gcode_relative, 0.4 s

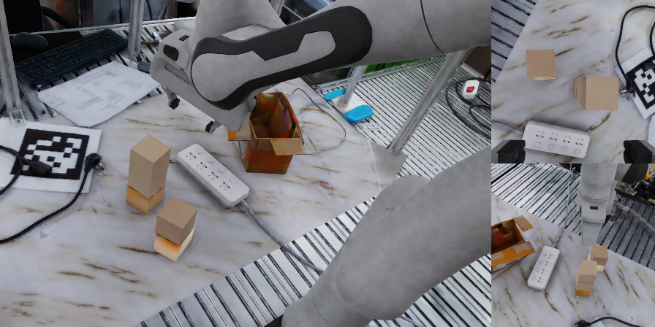R 413 87 293, 10 4 -99, 89 45 11, 74. Camera -90 470 815, 47 -54 -69, -56 -79 24

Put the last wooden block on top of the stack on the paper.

G91 G1 X0.3 Y0.1 Z0.2 A0.0 B0.0 C0.0 S75.6
